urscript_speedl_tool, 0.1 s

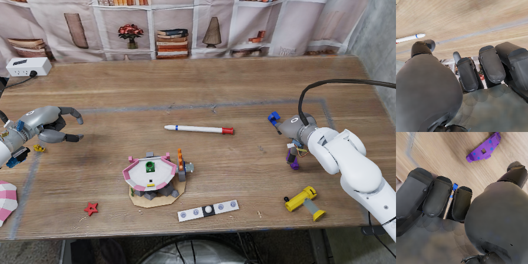R 282 784 486, 29 95 6, 7 4 -100, 91, tips -60 -113 233, -62 -224 232, -14 -138 140, 5 -143 133, 21 -150 124. L -351 721 506, 49 86 13, -26 0 97, 39, tips -68 144 222, -67 192 222, -32 150 130, -10 154 129, 2 168 110. Camera 875, 0 82 57, 100 0 0

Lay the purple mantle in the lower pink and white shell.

speedl(in_tool([0.037, 0.010, 0.078, -0.20, -0.09, 0.14]), a=5) # right
rq_move(3) # right
set_thumb([0.000, 0.000, 0.000]) # right
set_index([0.000, 0.000, 0.000]) # right
set_middle([0.000, 0.000, 0.000]) # right
set_ring([0.000, 0.000, 0.000]) # right
set_little([0.000, 0.000, 0.000]) # right
speedl(in_tool([0.000, 0.000, 0.000, 0.00, 0.00, 0.00]), a=5) # left
rq_move(145) # left
set_thumb([0.000, 0.000, 0.000]) # left
set_index([0.000, 0.000, 0.000]) # left
set_middle([0.000, 0.000, 0.000]) # left
set_ring([0.000, 0.000, 0.000]) # left
set_little([0.000, 0.000, 0.000]) # left
